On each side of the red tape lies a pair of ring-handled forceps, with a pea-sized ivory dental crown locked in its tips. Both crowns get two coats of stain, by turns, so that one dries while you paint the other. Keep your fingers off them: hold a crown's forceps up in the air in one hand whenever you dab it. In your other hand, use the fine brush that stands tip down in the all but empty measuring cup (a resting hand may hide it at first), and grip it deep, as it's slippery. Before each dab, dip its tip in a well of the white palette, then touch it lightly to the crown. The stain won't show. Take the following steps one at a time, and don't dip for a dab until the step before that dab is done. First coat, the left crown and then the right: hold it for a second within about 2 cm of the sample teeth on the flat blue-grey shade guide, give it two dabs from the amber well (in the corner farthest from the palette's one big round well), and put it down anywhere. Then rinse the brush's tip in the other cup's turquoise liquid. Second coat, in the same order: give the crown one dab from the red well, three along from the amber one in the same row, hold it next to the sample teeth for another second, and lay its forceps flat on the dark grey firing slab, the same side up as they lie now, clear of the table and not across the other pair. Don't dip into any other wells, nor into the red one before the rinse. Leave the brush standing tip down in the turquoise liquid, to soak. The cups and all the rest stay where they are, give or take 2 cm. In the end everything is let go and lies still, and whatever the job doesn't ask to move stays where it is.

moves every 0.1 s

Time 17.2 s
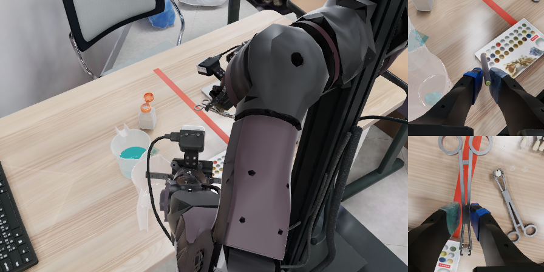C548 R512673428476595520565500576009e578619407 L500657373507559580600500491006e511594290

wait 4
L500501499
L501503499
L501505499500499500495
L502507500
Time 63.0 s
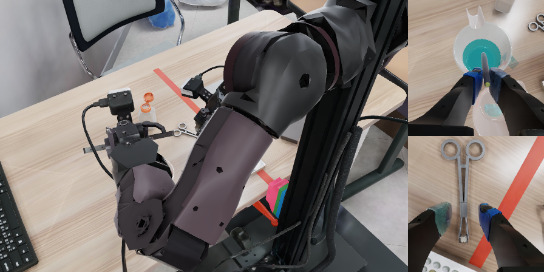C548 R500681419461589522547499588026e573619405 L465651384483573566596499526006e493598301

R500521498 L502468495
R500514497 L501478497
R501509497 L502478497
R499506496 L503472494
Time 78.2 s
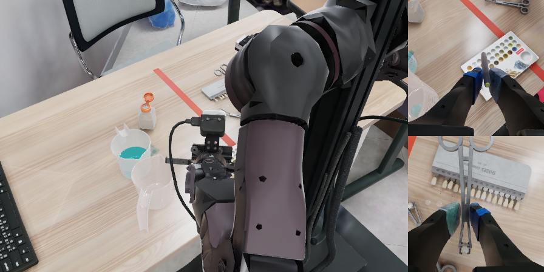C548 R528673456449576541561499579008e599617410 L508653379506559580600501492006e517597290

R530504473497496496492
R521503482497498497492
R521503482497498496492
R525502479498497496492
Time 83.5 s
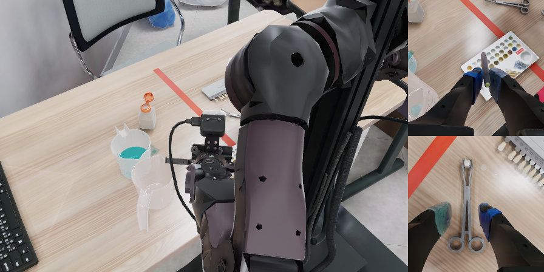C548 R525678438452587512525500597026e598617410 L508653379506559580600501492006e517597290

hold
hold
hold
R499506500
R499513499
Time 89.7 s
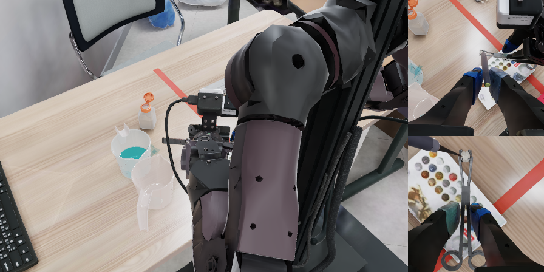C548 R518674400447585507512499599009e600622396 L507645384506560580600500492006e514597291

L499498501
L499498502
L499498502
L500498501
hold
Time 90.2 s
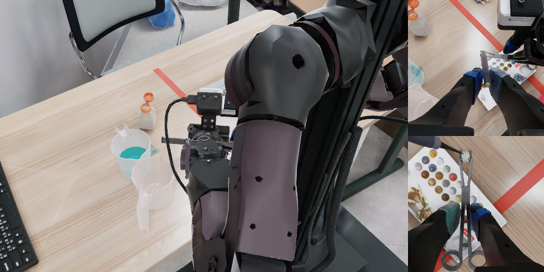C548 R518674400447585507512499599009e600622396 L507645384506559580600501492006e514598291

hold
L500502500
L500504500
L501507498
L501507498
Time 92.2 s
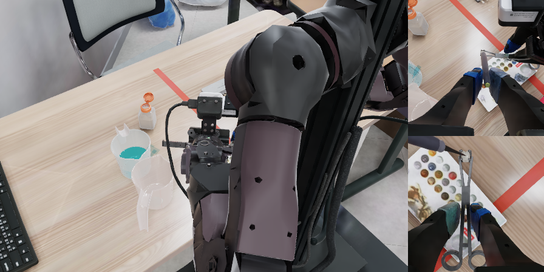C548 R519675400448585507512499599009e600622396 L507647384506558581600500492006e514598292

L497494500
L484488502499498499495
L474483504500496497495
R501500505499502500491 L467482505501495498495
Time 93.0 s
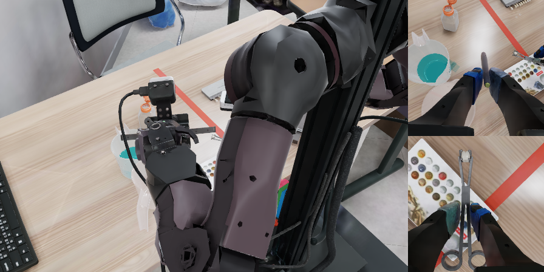C548 R519674403448585507517502599009e600622397 L488640384501562579600492505006e506597293

R509500535500510496492 L469482499500492497495
R509500536500510497492 L470486495500492497495
R511501539499511496492 L471488492499492497495
R510500539499511496491 L473490491499492497495
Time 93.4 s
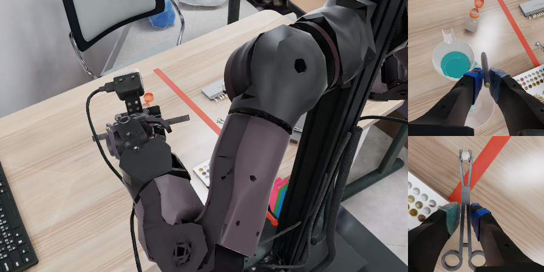C548 R523675418455588513532502595009e600621401 L474634382494563577597486519006e503595294

R509500539499512496492 L475493490499493497495
R509500539499512496491 L476496488499494496495
R509500538500511496492 L478497488500494497495
R509499538500511496492 L484497492500496498495
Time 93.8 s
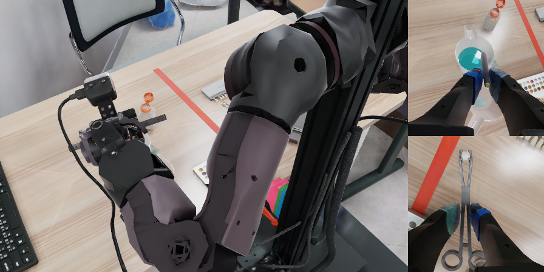C548 R526675432462591518546502589009e597620404 L465633377490565575594482529006e502594294

R509500539499512496492 L490498495500497498495
R508499538499512496492 L492497497
R508501535499511496492 L496497499
R505502530498509497491 L499497501
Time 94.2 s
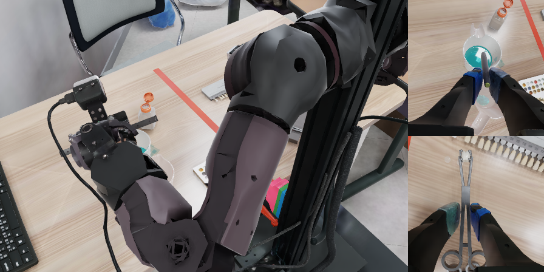C548 R530676446470593522558500581009e593619409 L462633375489566574593481531006e501594294

R505502525498508498492 L501497502
R503501518499506499491 L501497502e502505502
R501505511500504499492 L501497502e502505502
R500509507 L500496503
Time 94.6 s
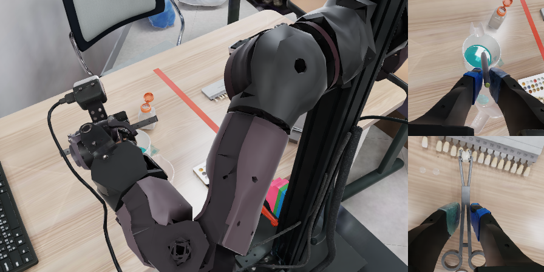C548 R531677452473594522564500577009e590618411 L462633375489566574593481531006e502595294

R500509505 L501498501
R501507505499501499492 L501498501
R500505505
R499505503
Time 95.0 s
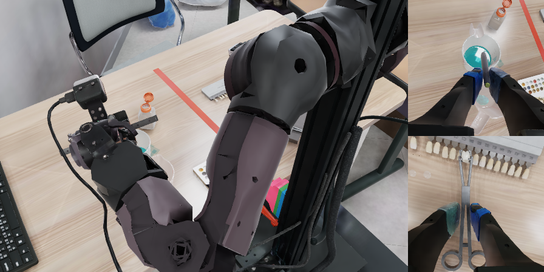C548 R532680454474594522565500576009e588618412 L462633375489566575593481530006e502595294

R499507501
R499507500
R500503501
hold
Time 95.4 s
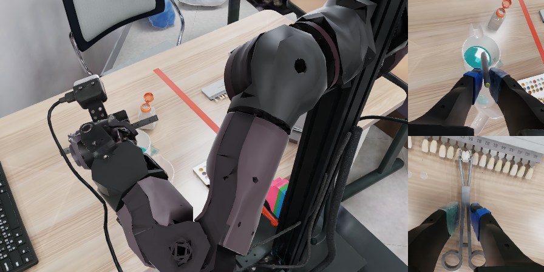C548 R532682454474594522565501576009e588618411 L462633375489566575593481530006e502595294

hold
hold
hold
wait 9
R500494500
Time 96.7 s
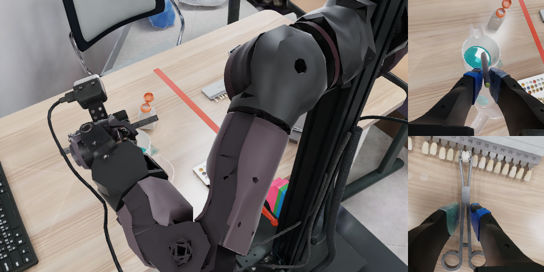C548 R532682454474594522565501576009e588618411 L462633375489566575593481530006e502595294

R500488500
R507483497501499502492
R518482494502498502492
R530491489502495503492
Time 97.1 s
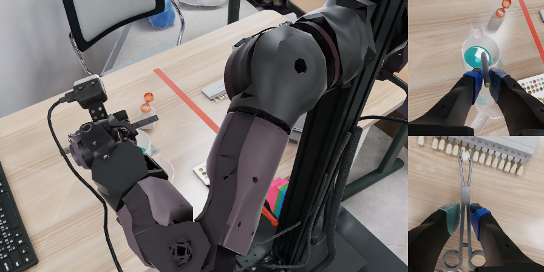C548 R535675452470593523562500579009e595617410 L462633375489566575593481530006e502595294

R535498486502493504492
R539502485502493503492
R537502484502493503492
R537502484502493503492
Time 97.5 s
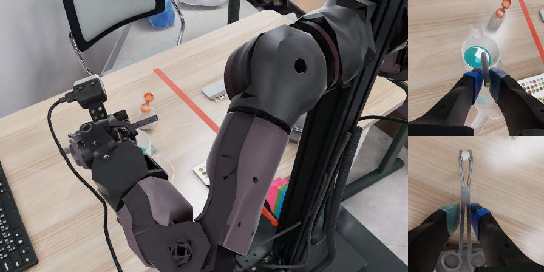C548 R548676446463590523553500585009e611614406 L462633375489566575593481530006e502595294

R538503484502493503492
R526503490501496502492 Le502505502
R524507490501496502492 Le502506502
R525509489502494504492
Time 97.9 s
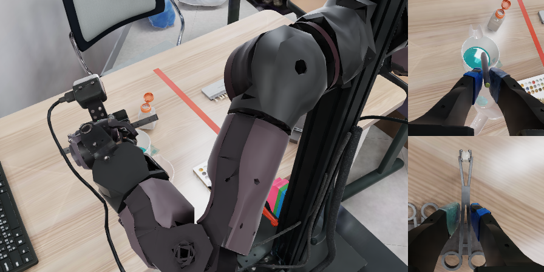C548 R557677442455587522545501589009e620609402 L462633375489565575593480530006e502596295

R525517491500497500492 L500506501
R515519496 L500511503
R504512499 L500520506
R500507498 L499527508
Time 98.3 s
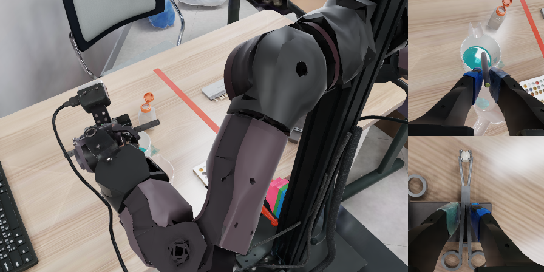C548 R563683440456587521544501590009e622608401 L462638377490565575594481529006e502598296

R499502501501500500518 L499530509
R500500501501499500518 L499530509
R500495500500500500513 L500529509
R500491500 L500528509
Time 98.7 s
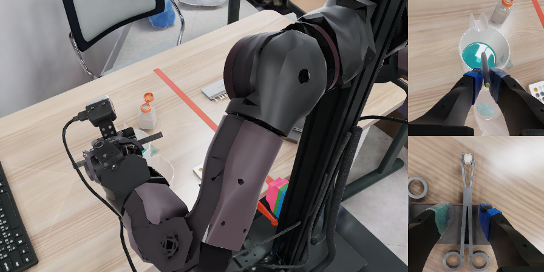C548 R562682440455587521543500590026e622608401 L462650381489566575594481530006e500602300

R501483500 L499525510
R504477501 L500523510
R509472503501500500513 L500518507
R513470503501500500513 L500515504
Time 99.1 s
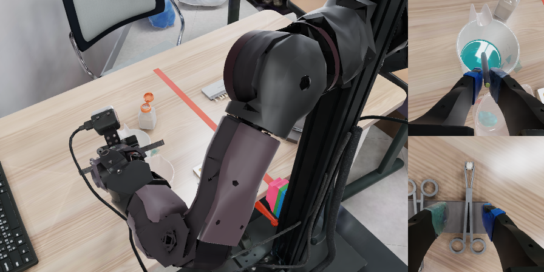C548 R563673441455587521543501590035e627602402 L462658383489565575593481530006e500607304

R519471503500500499515 L499510503
R520472502500500499509e518472499 L500506502
R517479502501500499505e513478498 L500503502500500499523e496498501
R511486500 L501502501500500499523e496497500
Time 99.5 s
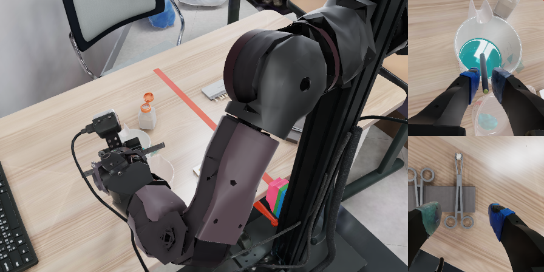C548 R570663442456587522544500590046e632593402 L463660384490565575593480530019e500607305

R506494499 L500497497499500500520
R502497500 L500493493499499500507
L502485487500500500509
L503483483499500500506
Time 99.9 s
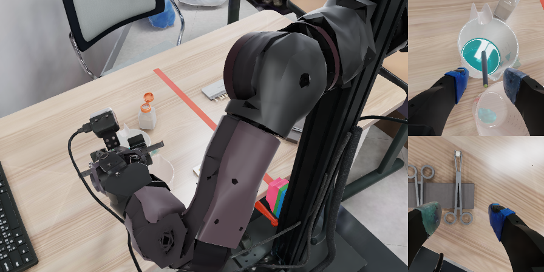C548 R571662442456587522544499590046e633592402 L462655381489565575593480531036e500604301

L502487486
L504490489499501500505
L503490489499501499505
L502491490
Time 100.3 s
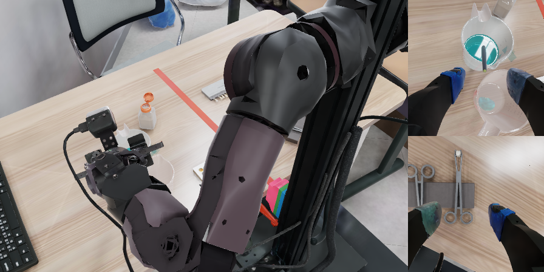C548 R571662442456587522544500590046e633591402 L463651376489565575593480531042e501599297

L502493492
L502495494
L502496495e498491495
L501496495e498490495
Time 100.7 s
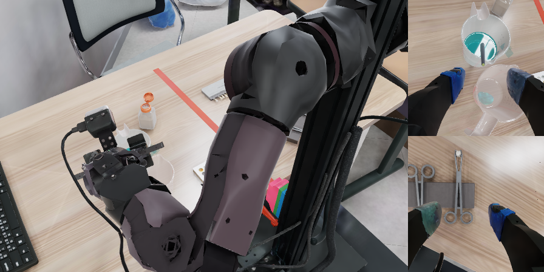C548 R571662442456587522544500590046e633591402 L464648374490566575593480530042e501596295

L501496495
L501495495
L501496496
L501499498
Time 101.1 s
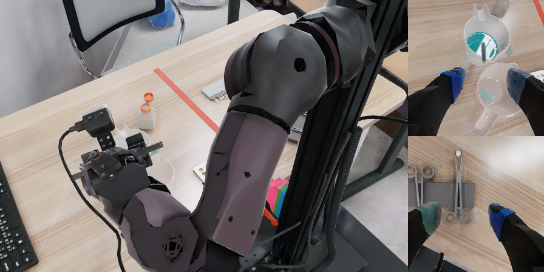C548 R571662442456587522544500590046e633591402 L463646372489565575593481530042e502594294

hold
hold
hold
hold
hold
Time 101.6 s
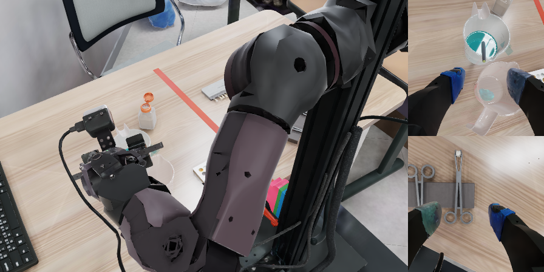C548 R571662442456587522544500590046e633591402 L464646372490566575593480530042e502594294

hold
hold
hold
hold
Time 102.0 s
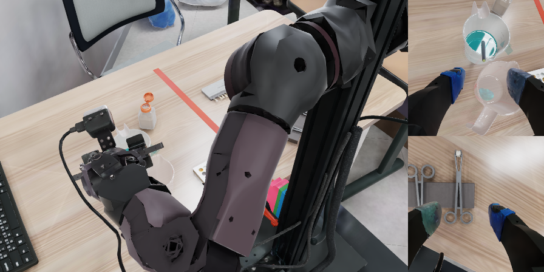C548 R571662442456587522544500590046e633591402 L464647372490566574593480530042e502594294

hold
hold
hold
hold
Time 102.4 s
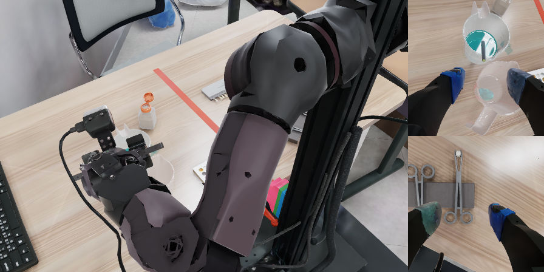C548 R571662442456587522544500590046e633591402 L464647372490566574593480530042e502594294

hold
hold
hold
hold
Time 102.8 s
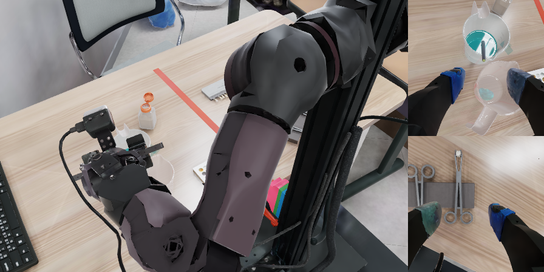C548 R571662442456587522544500590046e633591402 L464647372490566574593480530042e502594294

done
